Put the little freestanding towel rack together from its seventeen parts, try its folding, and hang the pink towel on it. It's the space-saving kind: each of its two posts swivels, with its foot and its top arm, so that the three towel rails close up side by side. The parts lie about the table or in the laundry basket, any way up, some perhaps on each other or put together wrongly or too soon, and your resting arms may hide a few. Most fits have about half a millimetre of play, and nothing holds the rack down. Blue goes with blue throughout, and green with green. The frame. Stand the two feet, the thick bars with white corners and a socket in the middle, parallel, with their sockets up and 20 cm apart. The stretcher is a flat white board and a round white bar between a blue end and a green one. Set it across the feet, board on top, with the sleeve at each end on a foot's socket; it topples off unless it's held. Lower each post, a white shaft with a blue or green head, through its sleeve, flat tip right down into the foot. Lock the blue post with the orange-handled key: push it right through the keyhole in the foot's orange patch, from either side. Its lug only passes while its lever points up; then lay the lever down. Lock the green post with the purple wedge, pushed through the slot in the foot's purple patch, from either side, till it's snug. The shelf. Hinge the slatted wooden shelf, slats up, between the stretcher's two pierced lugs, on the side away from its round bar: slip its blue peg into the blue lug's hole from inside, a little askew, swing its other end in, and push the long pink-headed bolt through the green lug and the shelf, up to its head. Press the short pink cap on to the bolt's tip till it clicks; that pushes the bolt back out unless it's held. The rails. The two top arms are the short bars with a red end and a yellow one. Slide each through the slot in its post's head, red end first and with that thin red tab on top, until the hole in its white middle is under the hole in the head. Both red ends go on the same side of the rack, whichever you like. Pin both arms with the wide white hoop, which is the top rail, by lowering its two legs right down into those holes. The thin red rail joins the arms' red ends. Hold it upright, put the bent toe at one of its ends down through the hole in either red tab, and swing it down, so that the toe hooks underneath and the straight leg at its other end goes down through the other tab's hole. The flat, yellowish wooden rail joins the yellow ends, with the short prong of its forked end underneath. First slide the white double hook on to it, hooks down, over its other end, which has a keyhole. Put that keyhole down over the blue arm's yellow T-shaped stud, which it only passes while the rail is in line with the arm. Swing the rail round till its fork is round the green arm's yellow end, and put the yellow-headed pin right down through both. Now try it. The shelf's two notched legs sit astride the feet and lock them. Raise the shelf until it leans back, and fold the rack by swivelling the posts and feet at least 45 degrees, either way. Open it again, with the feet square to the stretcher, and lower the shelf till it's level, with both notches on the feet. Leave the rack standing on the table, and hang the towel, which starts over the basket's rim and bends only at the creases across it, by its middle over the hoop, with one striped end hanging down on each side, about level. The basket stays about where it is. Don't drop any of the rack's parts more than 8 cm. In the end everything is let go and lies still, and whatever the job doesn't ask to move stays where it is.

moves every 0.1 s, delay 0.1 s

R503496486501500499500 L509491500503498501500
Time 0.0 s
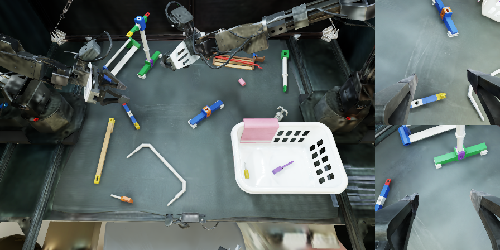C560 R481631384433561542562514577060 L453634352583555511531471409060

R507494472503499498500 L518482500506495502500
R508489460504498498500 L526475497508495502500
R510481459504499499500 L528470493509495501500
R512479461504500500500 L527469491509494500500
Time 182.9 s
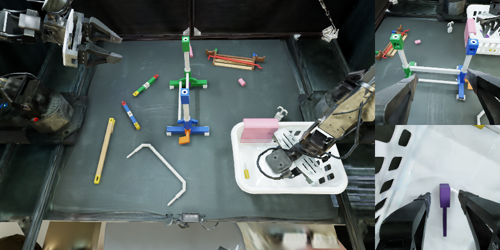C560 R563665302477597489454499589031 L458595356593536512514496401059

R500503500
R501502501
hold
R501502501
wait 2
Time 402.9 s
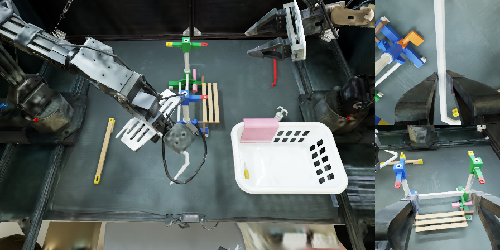C560 R533595359406533508508498600059 L481629315515599508438516423009

L502465506501497492493
L504467511501498490493
L507466516501498488493
L508460521501498485493
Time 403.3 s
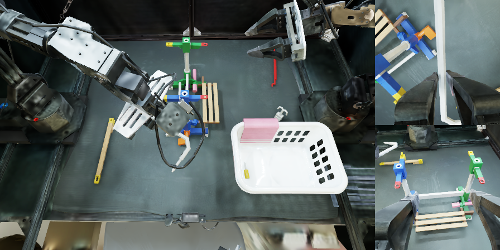C560 R533595359406533508508498600059 L481618318525596511443523421009

L506474517501498490493
L509478523502500488493
L512480528503502486493
L513478530503502486493
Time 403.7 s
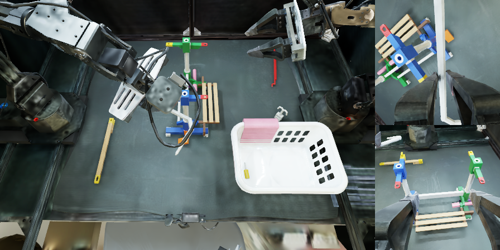C560 R533595359406533508508498600059 L484608324538592512448532421009

L515481533505505486493
L517483535507508484493
L513488528506506488493
L513490529507506488493
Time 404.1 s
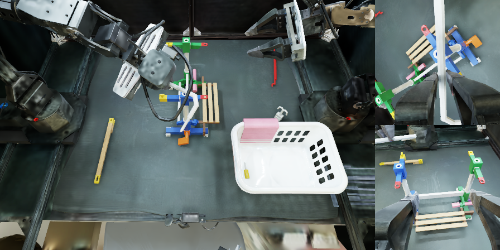C560 R533595359406533508508498600059 L489602335554583514449546427009

L514491532509509486493
L516491535511511485493
L515491536512511484493
L513492532513510485493
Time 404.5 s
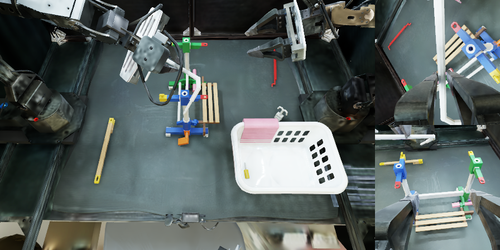C560 R533595359406533508508498600059 L493598346569571515450561439009

L510491529513510485493
L509492525514511485493
L508491523514511485493
L506491520513510485493
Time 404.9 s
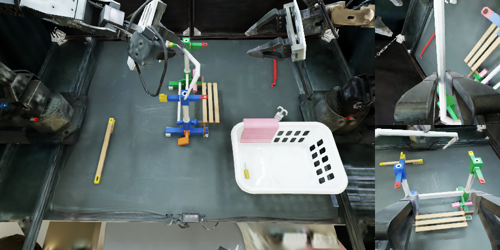C560 R533595359406533508508498600059 L497595356582555515455579458009

L506492516513510485493
L504491512512510484493
L504491510511510484493
L502491506510510483493
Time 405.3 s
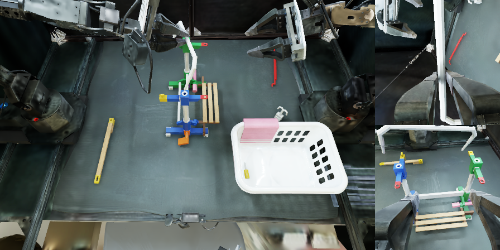C560 R533595359406533508508498600059 L499591361593536512467592477009

L502491504510510482493
R486494500499498495500 L499492502508509483493
R473488498498497491500 L497492501505507483493
R472486498499496491500 L497496501504505488493
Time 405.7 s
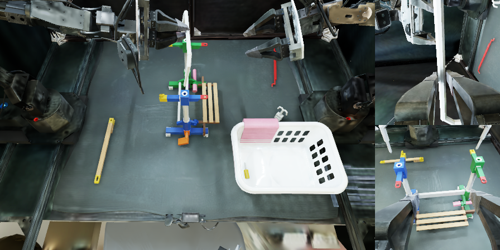C560 R531595359407537507507500600059 L499587362599515503485599493009

R470485500500497491500 L496507501503504490493
R471486502500498491500 L496515502502503492493
R472487502500499491500 L497518503502502493493
R481488501501499495500 L499515503500501496493
